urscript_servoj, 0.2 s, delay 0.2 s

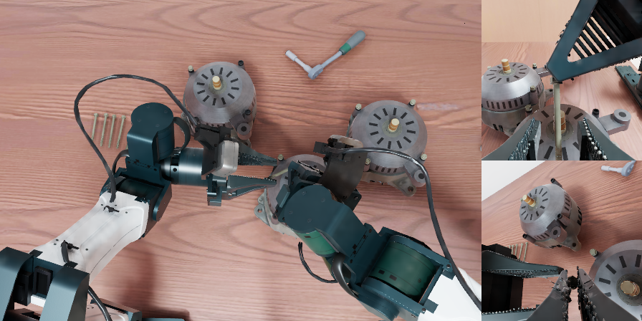R joints 59 62 48 -23 29 58, 241 -21 235, 78 34 -52, 1 -85 -53, 8. L joints -16 82 32 28 75 22, 245 20 204, -1 -99 -12, -100 1 -3, 24. Camera -3 1 921, 35 8 -93, 5 -100 -7
servoj([1.0213, 1.0776, 0.8389, -0.4030, 0.5029, 1.0180]) # right
rq_move(233) # right
servoj([-0.2773, 1.4365, 0.5602, 0.4916, 1.3137, 0.3906]) # left
rq_move(189) # left

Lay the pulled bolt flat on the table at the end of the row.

rq_move(244) # right
servoj([-0.3180, 1.4744, 0.5354, 0.5721, 1.2514, 0.3269]) # left
rq_move(188) # left
